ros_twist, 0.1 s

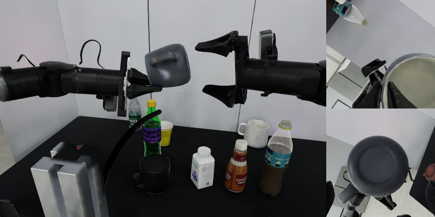R 217 -83 403, 36 93 -4, 36 -18 -92, 99. L 214 26 359, 32 -94 -11, 58 10 81, 7. Camera -242 -90 512, 89 19 -41, 21 -98 0

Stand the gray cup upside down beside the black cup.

right_twist: {linear: {x: 0.008, y: 0.003, z: 0.003}, angular: {x: 0.00, y: 0.00, z: 0.00}}
right_gripper: {position: 0.100}
left_twist: {linear: {x: 0.000, y: 0.000, z: 0.000}, angular: {x: 0.00, y: 0.00, z: 0.00}}
left_gripper: {position: 0.000}
